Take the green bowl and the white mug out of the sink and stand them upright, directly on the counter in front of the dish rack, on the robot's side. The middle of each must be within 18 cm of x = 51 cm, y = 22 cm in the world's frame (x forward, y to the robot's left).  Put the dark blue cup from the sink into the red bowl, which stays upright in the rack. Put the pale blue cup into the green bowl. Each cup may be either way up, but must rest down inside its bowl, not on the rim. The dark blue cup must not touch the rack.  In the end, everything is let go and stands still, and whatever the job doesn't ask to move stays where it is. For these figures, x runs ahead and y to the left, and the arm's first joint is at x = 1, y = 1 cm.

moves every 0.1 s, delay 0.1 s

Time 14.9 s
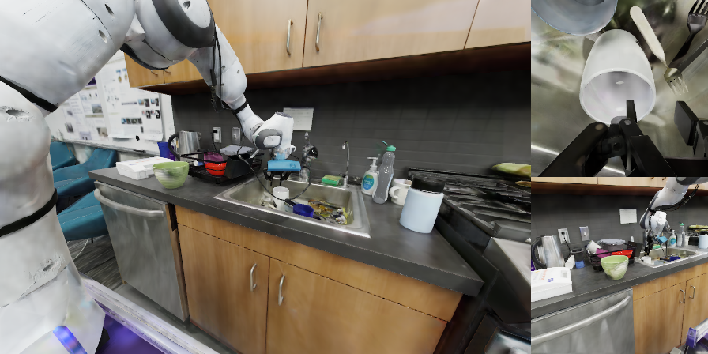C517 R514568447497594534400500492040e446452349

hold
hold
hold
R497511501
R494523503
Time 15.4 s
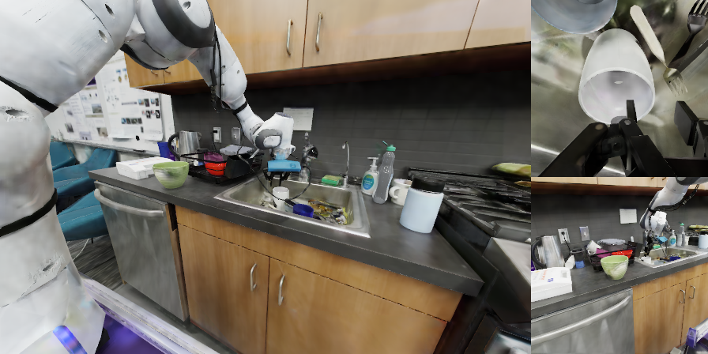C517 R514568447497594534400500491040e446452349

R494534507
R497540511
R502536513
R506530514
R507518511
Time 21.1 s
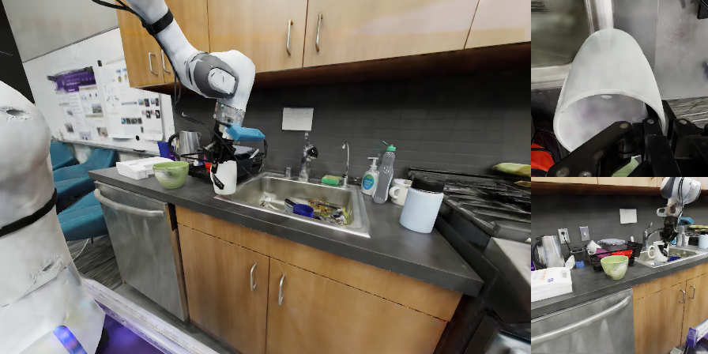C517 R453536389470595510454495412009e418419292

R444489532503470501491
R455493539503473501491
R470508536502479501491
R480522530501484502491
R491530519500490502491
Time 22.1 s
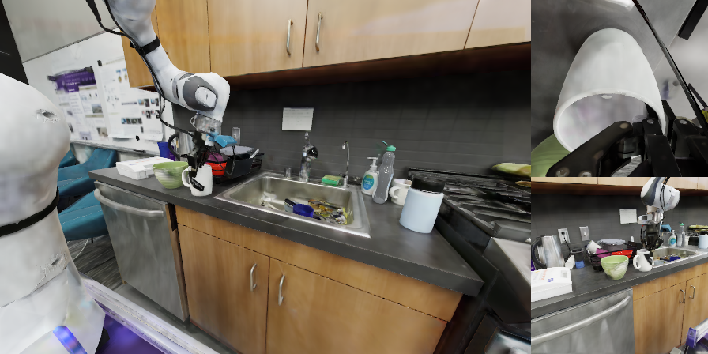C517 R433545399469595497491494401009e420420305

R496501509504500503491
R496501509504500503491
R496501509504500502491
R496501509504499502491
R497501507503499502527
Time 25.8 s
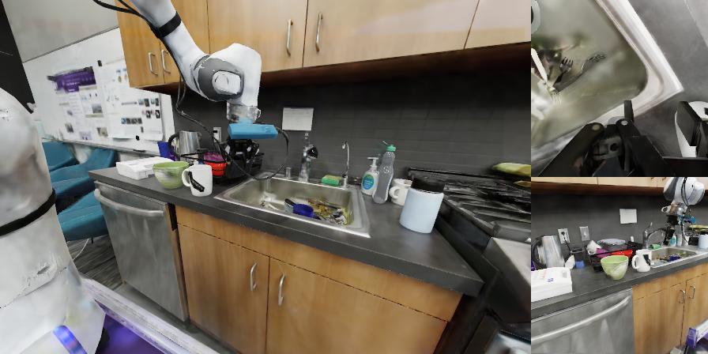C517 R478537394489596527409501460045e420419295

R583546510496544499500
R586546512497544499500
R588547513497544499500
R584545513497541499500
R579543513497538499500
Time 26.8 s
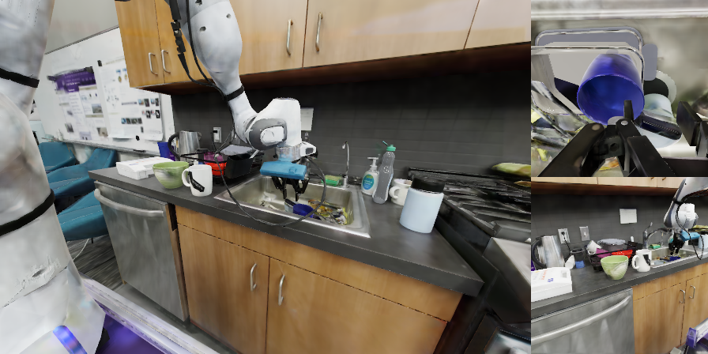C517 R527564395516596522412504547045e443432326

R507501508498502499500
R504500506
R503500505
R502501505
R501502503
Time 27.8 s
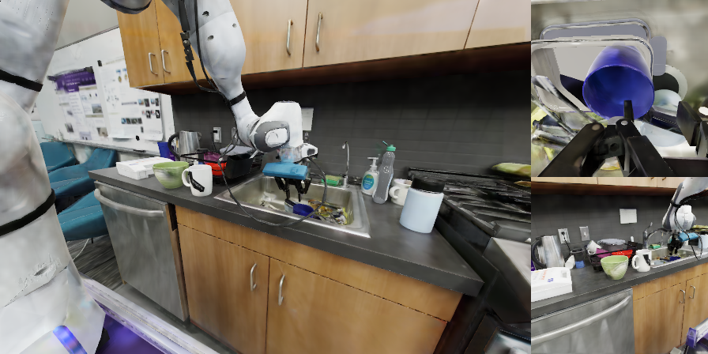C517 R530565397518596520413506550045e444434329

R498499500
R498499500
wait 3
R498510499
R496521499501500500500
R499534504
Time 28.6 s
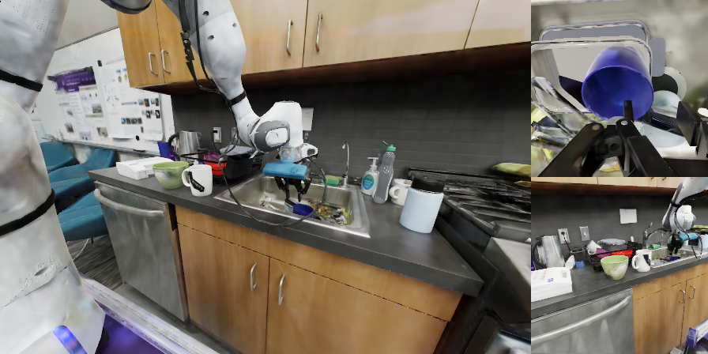C517 R529565397517597519413505550045e445435330

R504543510
R509542511
R513537511
R513525509
R512515507502500498500
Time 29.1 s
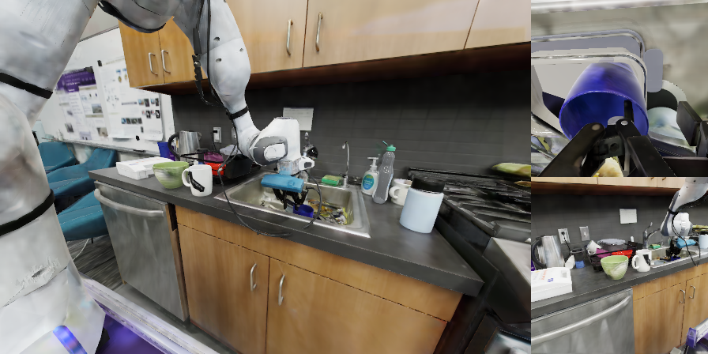C517 R528577399515597518413504550045e449440334

R510507505502500498460
R508503504503500498460
R507503503502500498460
R506503502502500498469
R505503501502499498478
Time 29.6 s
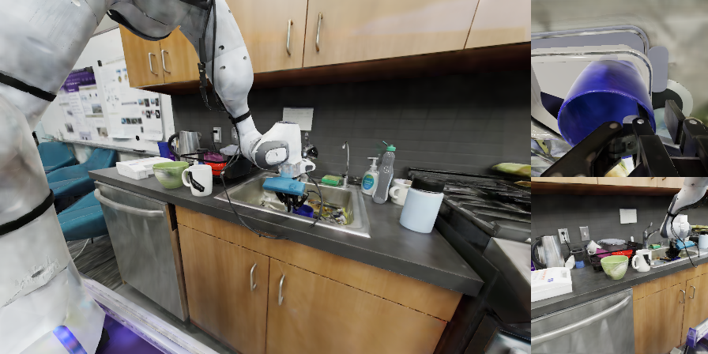C517 R529579400516597518414505550023e451442336

R503503501502499499487
R501503501501499499494
R500503500500500500494
R500503500500500500494
R499503500
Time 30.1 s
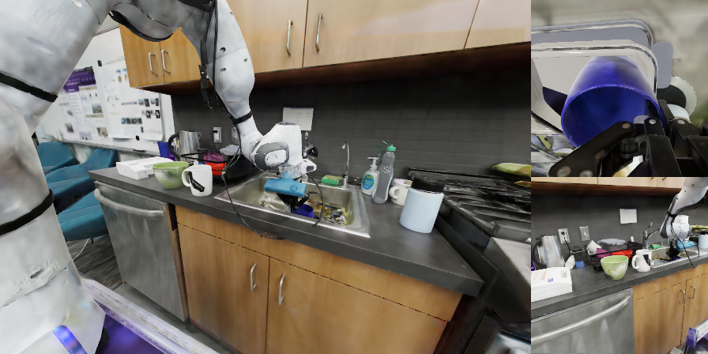C517 R531579400517596520413505550006e451442336

R496490498
R493478497
R490463495
R486448493
R484453491
R482464489
R483477488498501502494
R486487487497501502494
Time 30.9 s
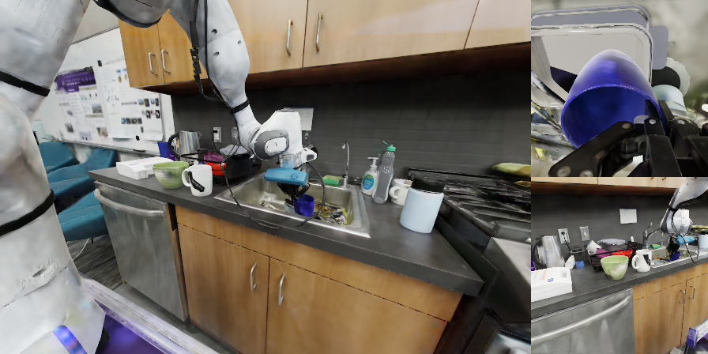C517 R531569402519596522413506549006e447438333

R487491488497501502494
R490491492498501502494
R493491496
R497493498
R499496500
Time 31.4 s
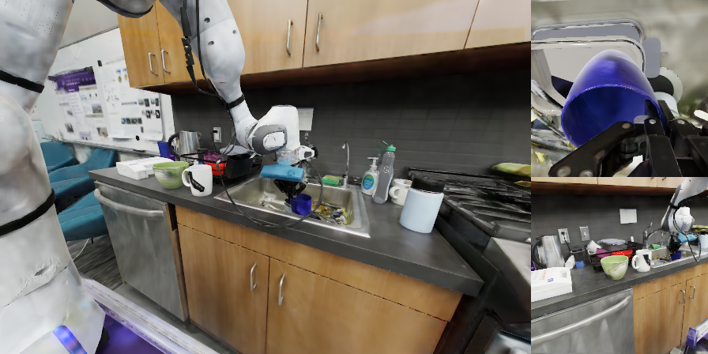C517 R527567399517596520413505549006e445435330

hold
R502502501
R502503501
R502502502
R502502502
R502502502
R502502502
R502502502
R502502502
R500487503
R498471504
R485451511500498500494
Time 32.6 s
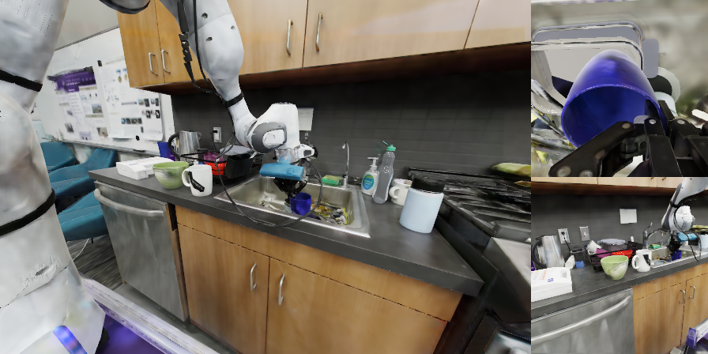C517 R527565398517597519413506549006e443434329

R470435516
R454427521501497502494
R444426523501496503494
R438430522501495503494
R436434520501495502494
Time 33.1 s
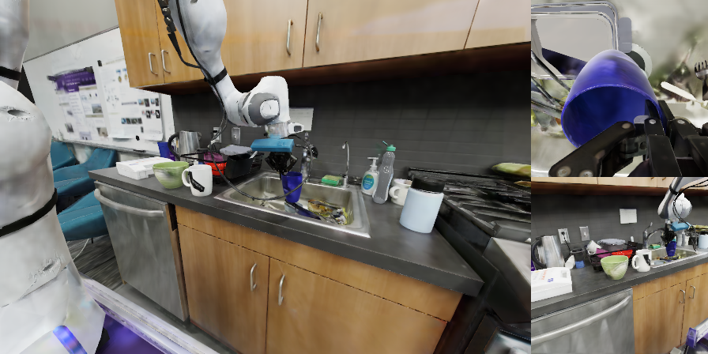C517 R516545408516597520411506545006e435427321

R435437520501495502494
R435439521501495502494
R434441523501495502494
R435441526500495502494
R436443529500495501494
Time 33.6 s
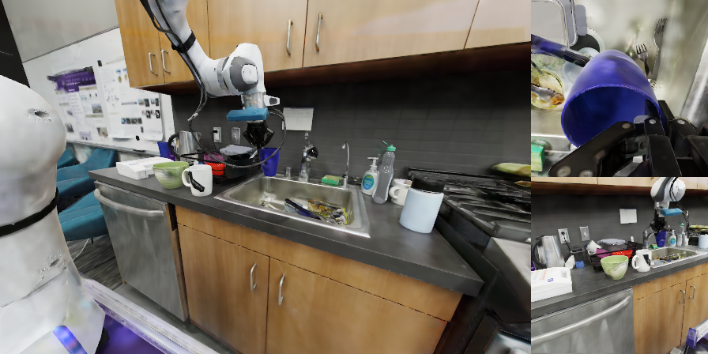C517 R493523418513597521408504539006e426422309

R436445532500495501494
R435450535500494501494
R434453537500494501494
R432462541500494501494
R431469545500493502494
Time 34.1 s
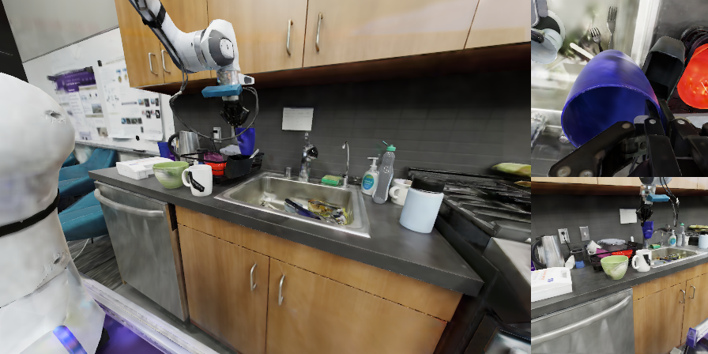C517 R468504431510597523405502532006e421421306

R432490550500492502494
R435509555499492502494
R445528554498492503494
R454539552498493503494
R467539545499494503494
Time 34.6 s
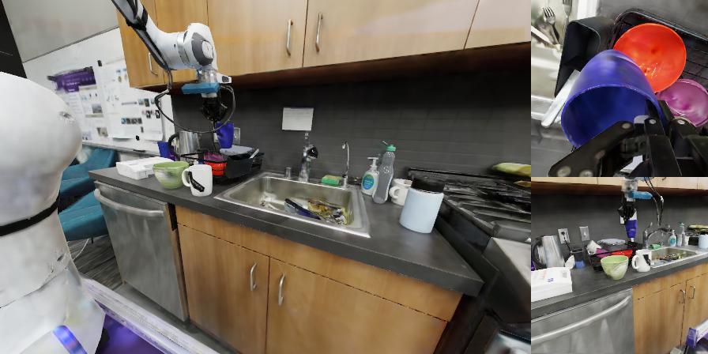C517 R443503446506597523402501522006e419422314

R475534540500495504494
R484520530501497504494
R490507521502498503494
R493499515503499503494
R493495512504499503494
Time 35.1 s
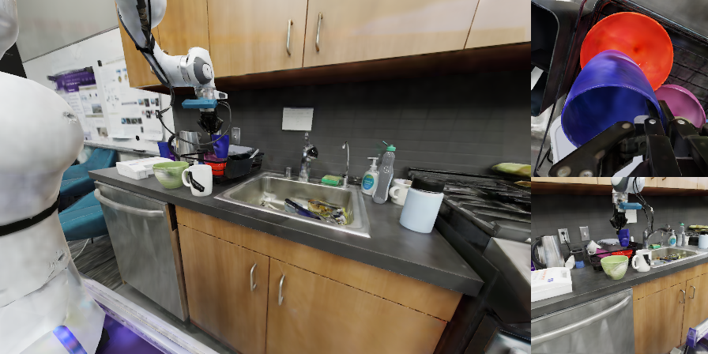C517 R437514455505598520402501518006e419427325

R493495510503499503494
R493496509503499503494
R494498507502499503494
R497500505
R499501503
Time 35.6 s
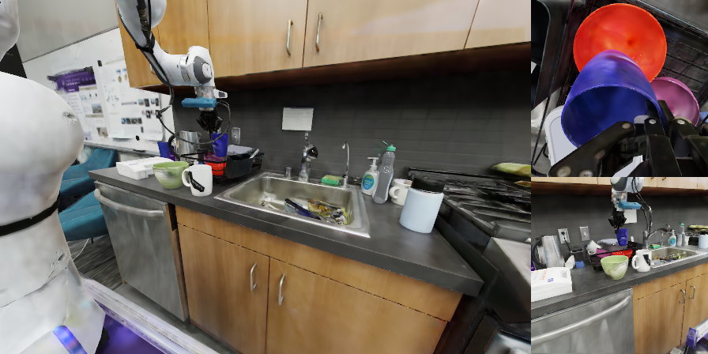C517 R435513457503598522402499518006e419427326

R501501502
hold
hold
hold
hold
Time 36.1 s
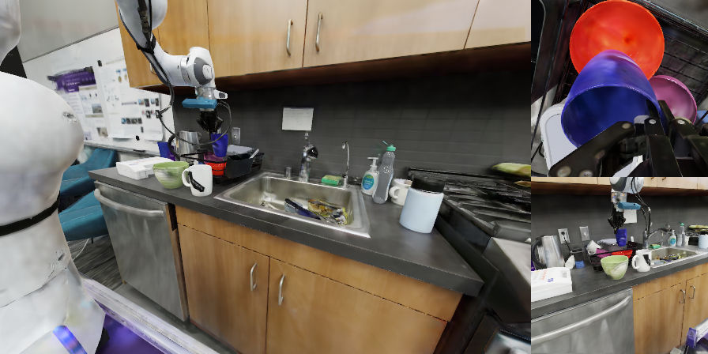C517 R435513458502597522402498517006e419427327

hold
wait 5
R496514498
R493528497
R493541496
R494549496
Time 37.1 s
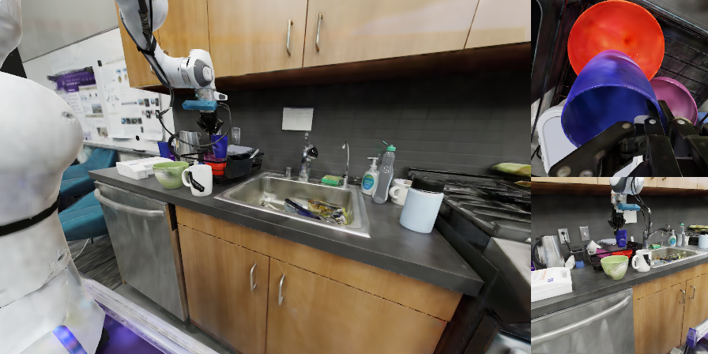C517 R434516458501597522401498517006e420428327

R497546495
R498540496
R499530496
R498522496
R498513496
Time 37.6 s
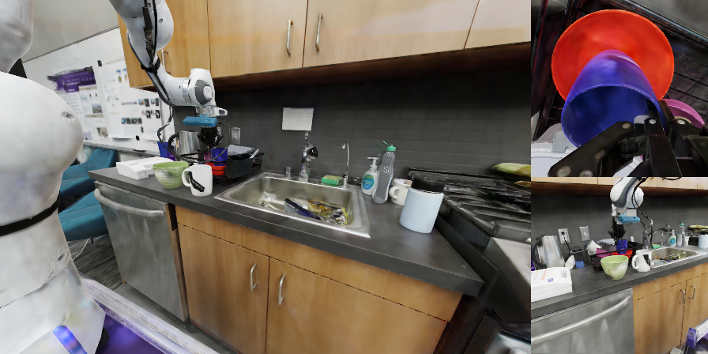C517 R434531458501598522401498516006e420430332

R498506495
R498503495
R498501495
R498501495
R498501495
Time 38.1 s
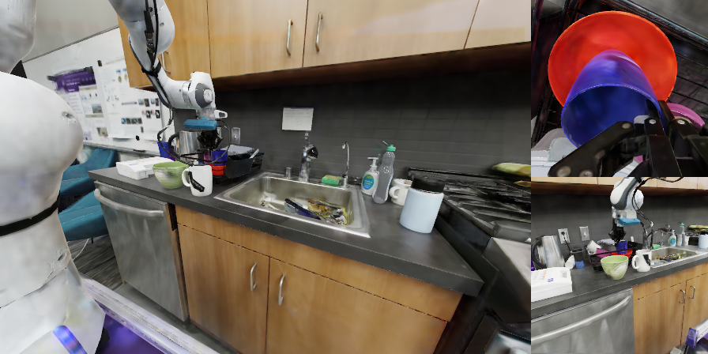C517 R434533458501598522401498516006e420431333

R498501495501501500534
R498500495501501500534
R499500495501501500531
R499499496500501500522
R499498497500501500514
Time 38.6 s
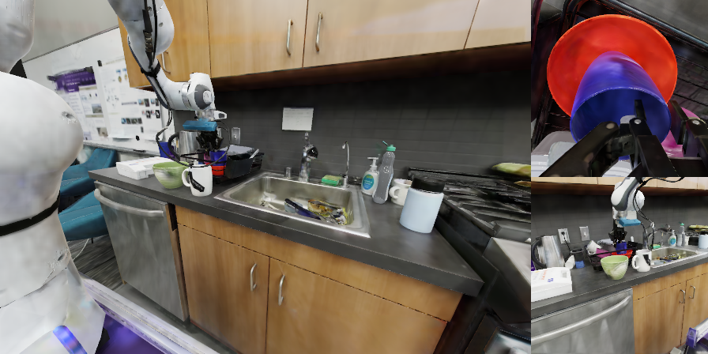C517 R433534458501597523401498517031e420430332

R499498499500500500505
hold
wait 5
R500484497499501500500
R500467493499502500500
R510449480496508499500
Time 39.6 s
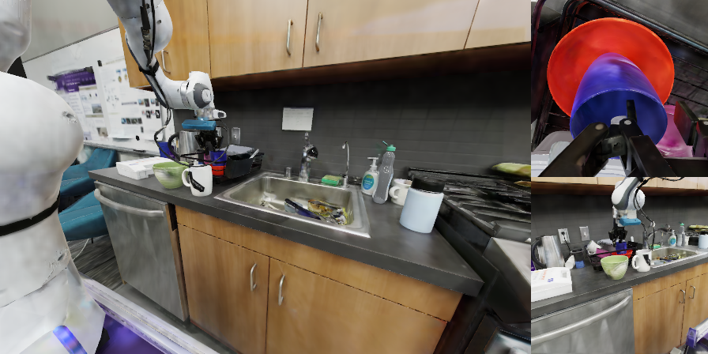C517 R433533457501597523402497517040e420429330

R520436467492514498500
R541442453488522496500
R559454445486527494500
R575478444486528493496
R584496446486528493500
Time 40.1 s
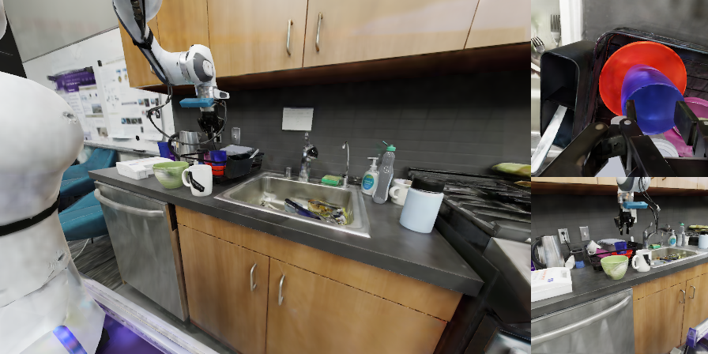C517 R443514444506599513408501538040e420424320

R588517455488524494500
R588531461489520494500
R585544470491516494500
R583553478492513495500
R579560491494510495500
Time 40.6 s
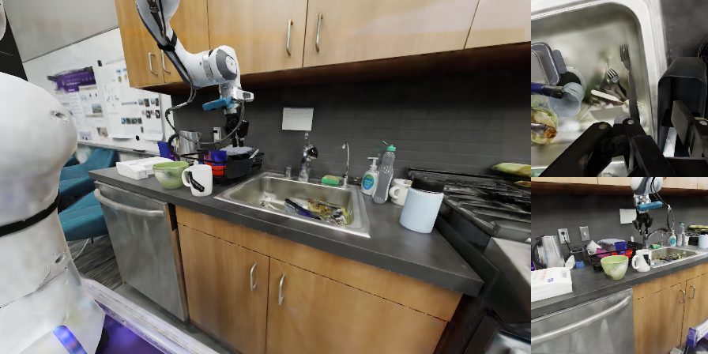C517 R471519428512599500421510560036e424424318

R578565500495507495500
R576569509495505496500
R575570516495503497500
R574572524495501498500
R573573529496501499500
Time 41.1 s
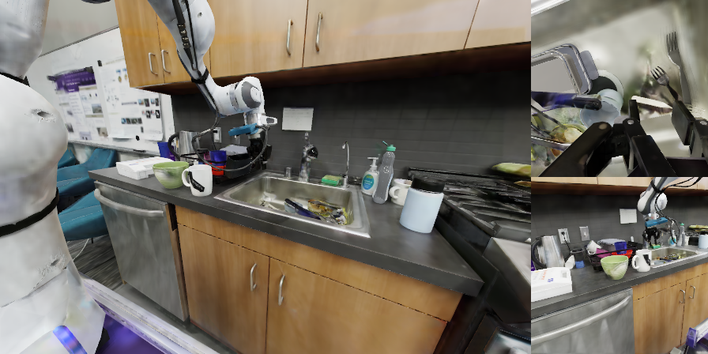C517 R498544423514599491430516569036e433434333

R567570532496500500500
R562567533497500500500
R553557531
R544548529498499501500
R530532523
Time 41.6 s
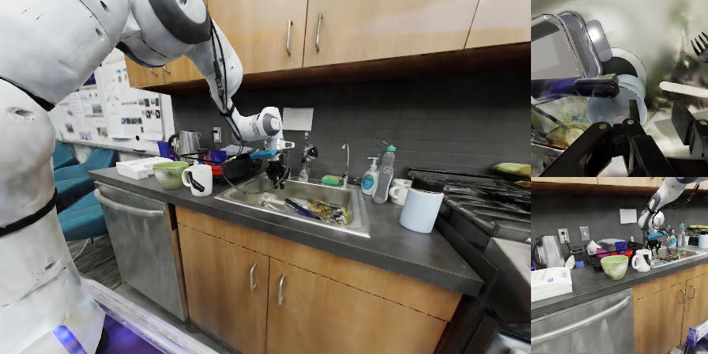C517 R519567429515598486432520570036e445452350

R519518517
R510508511499498502500
R505502507499498502500
R503501504498499503500
R503501503
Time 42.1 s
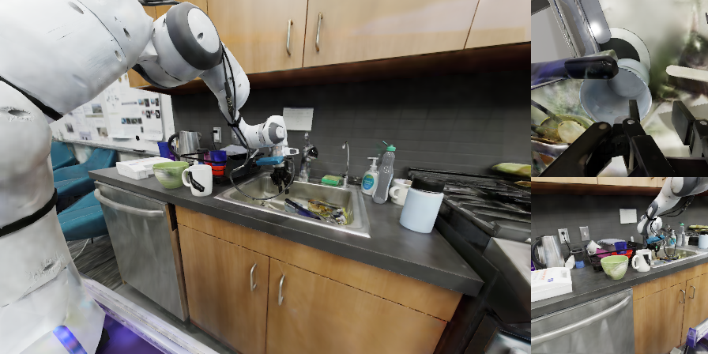C517 R524573434516598486432521570036e448461354

R504502503
R503502502
R501502501
hold
hold
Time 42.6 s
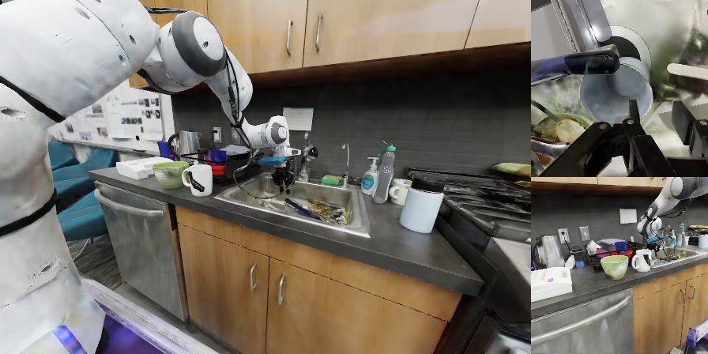C517 R525574434514598485431520569036e450463355

R499498499
R499498499
R499498498
R499498498
R499498498
R499498498
R499498498
R498509497501489501500
R497520495503478502500
R499531494503476503500
R502538492504479502500
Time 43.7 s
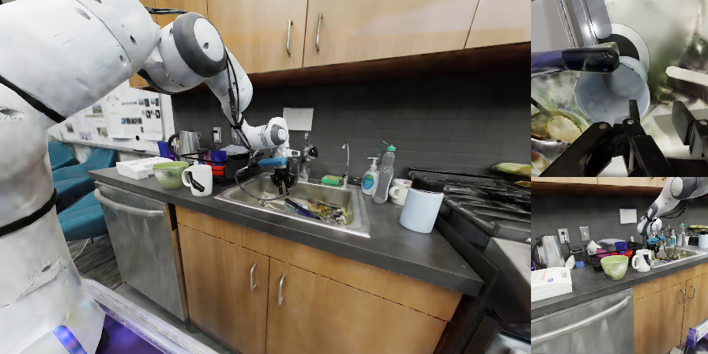C517 R525577434513598487423519561036e451464355

R505536492503486501500
R506534494503491500500
R505525498502495499500
R504516501502497498500
R503509503503497498464
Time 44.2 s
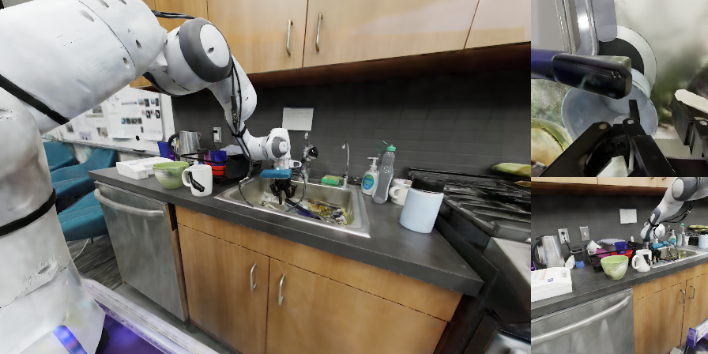C517 R525587431512599489415515551036e454466354

R504506504503497498465
R504505504502498498468
R503505502502498498478
R503505501502498499486
R502505500501499499495
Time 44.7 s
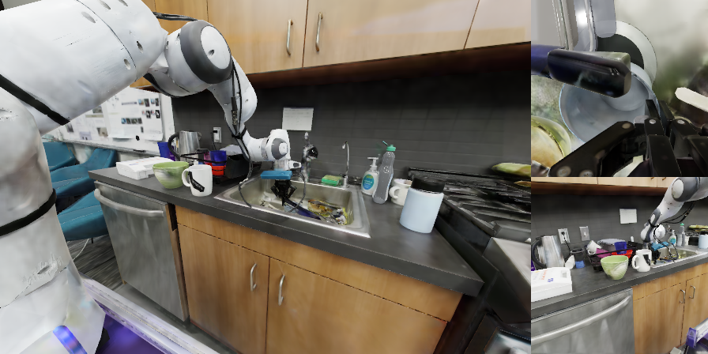C517 R526588432513599491415515550006e454466354

R501505499500499500495
R499505498500499500495
R499505498
R499505498
R499504500501496499495
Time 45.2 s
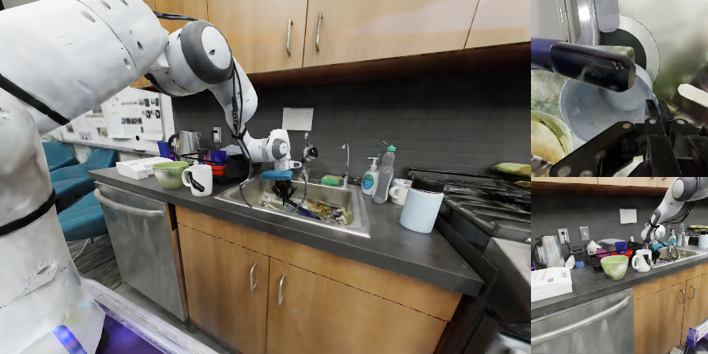C517 R526588432514599492414516549006e454466354

R500503502503493499495
R500501505504488498495
R500500506506485498495
R499498507506482497495
R499496506506481497495
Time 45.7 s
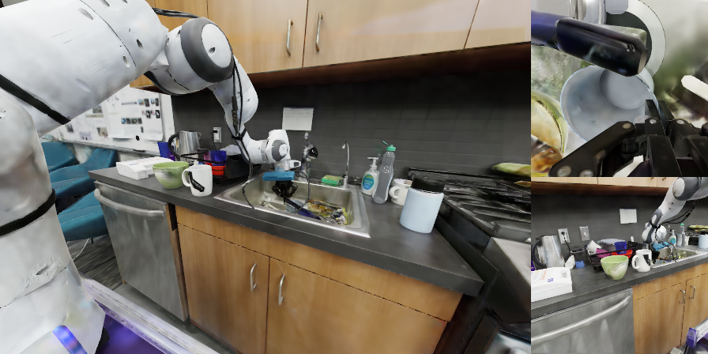C517 R528588435517598498410517541006e455465353

R497487502506483497495
R496477498505484498495
R495467495503489499496
R496457494501494499496
R497462494
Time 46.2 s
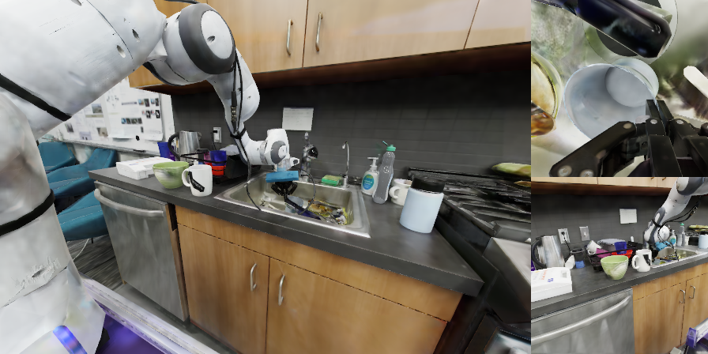C517 R528584438520597511404518521005e456461350

R497472494
R496484492
R497491492
R498493492
R499492494
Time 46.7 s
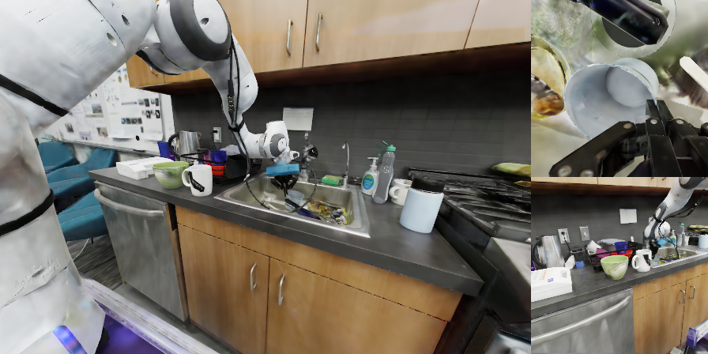C517 R528577438521597512404518520005e455456347

R499492494
R499493495
R500495496
R500498497
hold
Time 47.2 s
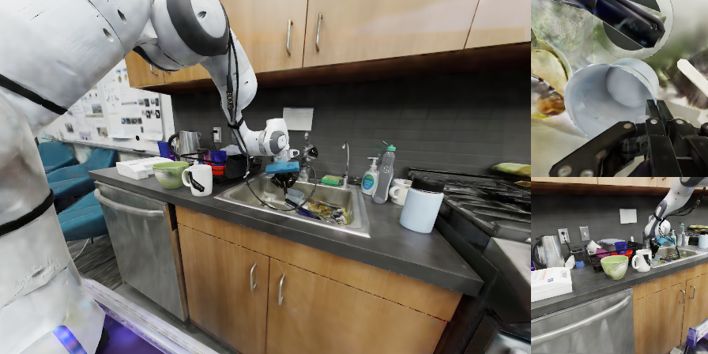C517 R527575436520597511404518520005e454455347

R501502499
R501502501
R501502502
R501501502
R501501502
R501501502
R501501502
R501501502
R498485503
R496469503500499499496
R482447505501499497496
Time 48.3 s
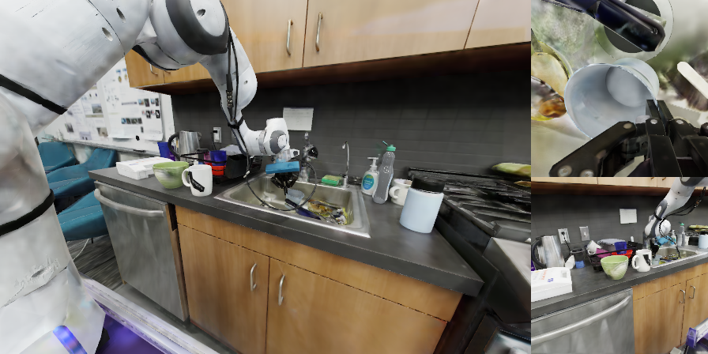C517 R527574436520597511404518520005e453453346

R469430505500499496496
R452422503500499495496
R441420499500499495496
R435423494500499495496
R434426490499499495496
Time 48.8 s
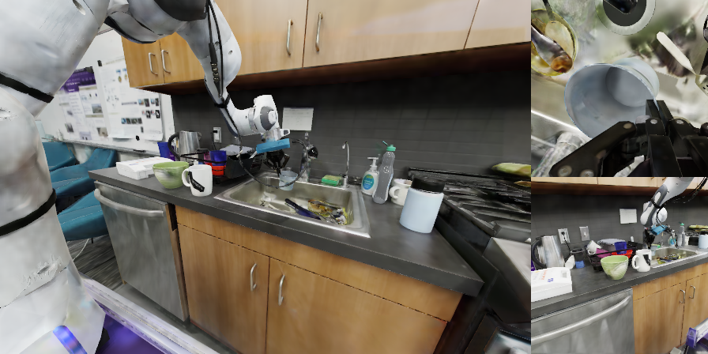C517 R516550442526596512404524517005e444442340

R435428485498498496496
R436429483498497497496
R435431479497496498496
R433433476496495499496
R426442474495494501496
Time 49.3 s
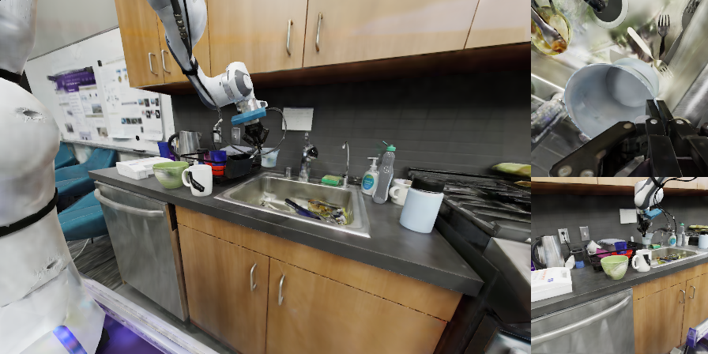C517 R493523440530595511405529511005e430429327

R421450473495493502496
R414465475495493502496
R409477477496493502496
R406491481496493502496
R405501484497494502496
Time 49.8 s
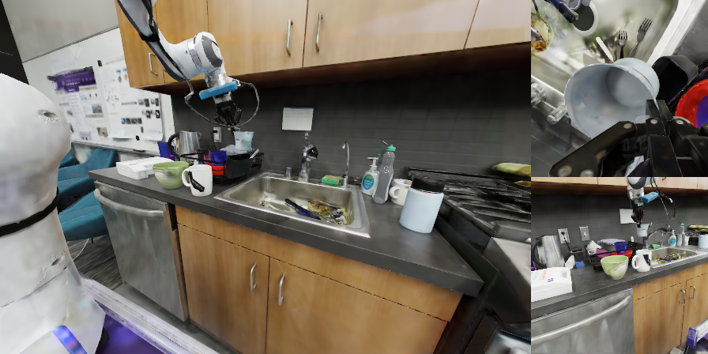C517 R466507434529596508404529501005e421422314

R407509487497495502496
R408514489497495501496
R409518491497495501496
R410520493498495501496
R412521495498496501496
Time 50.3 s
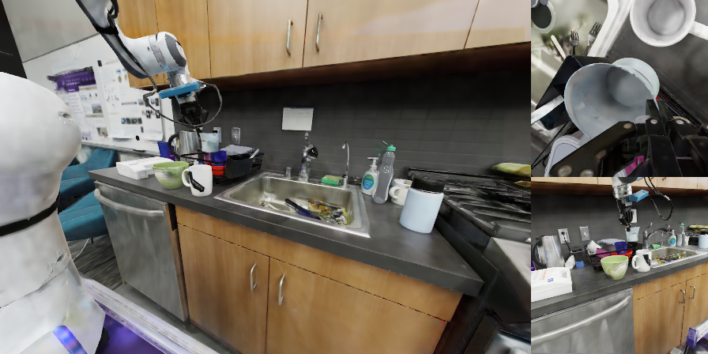C517 R428510430527596506404527491005e415421309

R413523498498496500496
R420524500498497500496
R426525503498497500496
R439521506
R449517508498498500496
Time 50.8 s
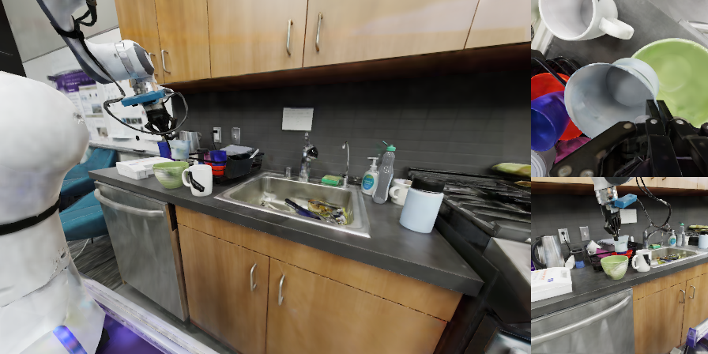C517 R397518427527596505405527484005e410422312

R467510510
R481505509
R491501509
R495499508
R495498507
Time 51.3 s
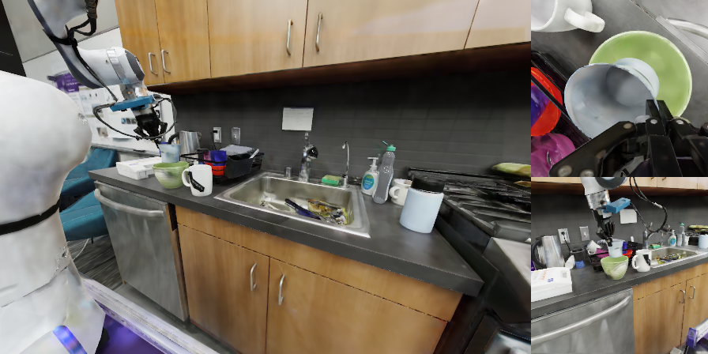C517 R387522428527596505406527482005e409424317

R495498506
R495499505
R496501503
R497501502
hold
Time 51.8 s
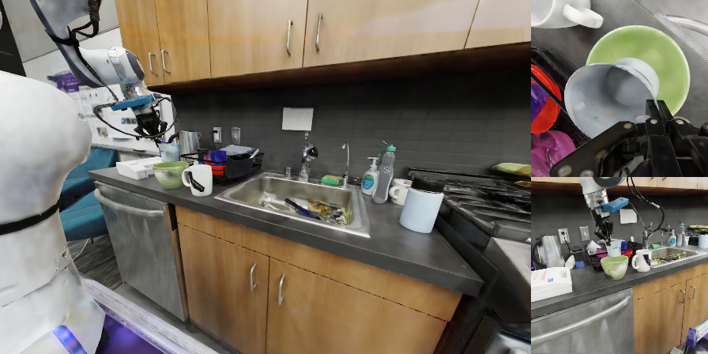C517 R386522430527596504405527482005e409424318

hold
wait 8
R503513499501500502496
R505527499501500504496
R505542499502500505496
R503554500502500506496
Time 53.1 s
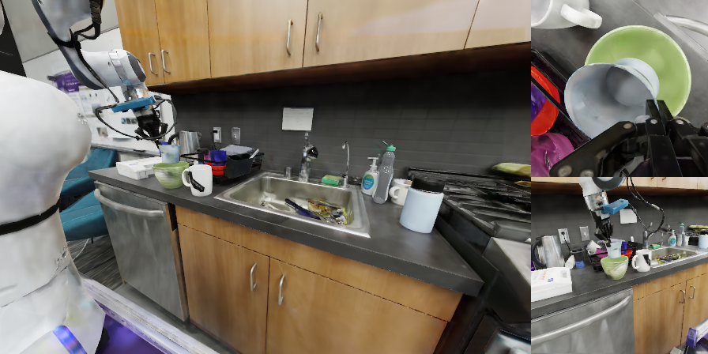C517 R387524430526596504405526483005e409425320

R501555500502500505496
R500552501502500504496
R499543502502500503496
R499537503503500502496
R499528503503500502496
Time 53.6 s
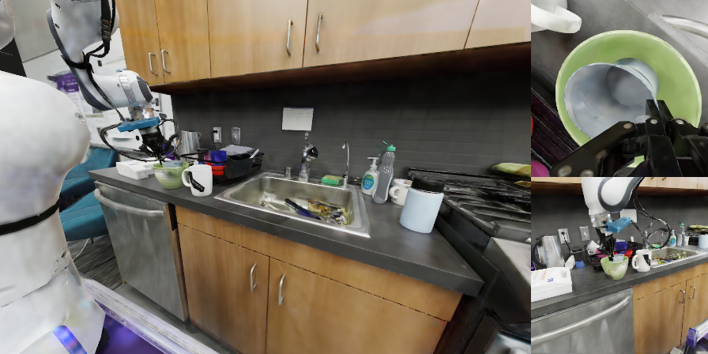C517 R387541429523597503404523483005e409426324

R500523503503500502496
R500515503503500502496
R500510503503499502496
R500506502
R501505502
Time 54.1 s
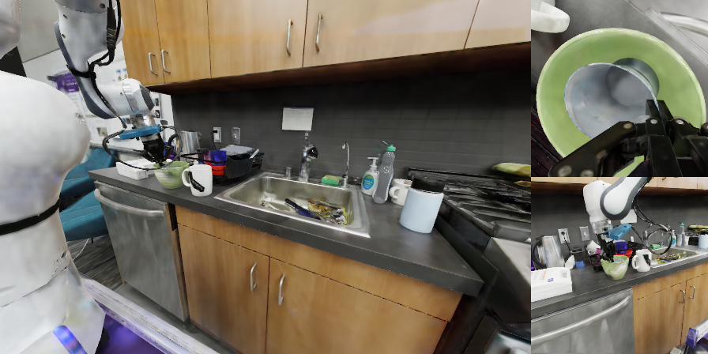C517 R387547429522597504404523483005e410428327

R501505502
R501505501
R501505500501500501515
R501504499501500500515
R500504498500500500513
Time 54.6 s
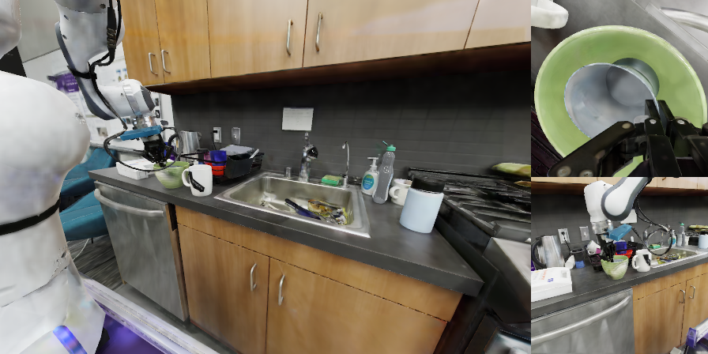C517 R387548430521598506404522483011e410428327

R499501499500500500505
R498499500
R498498501
R498498501
R498498501
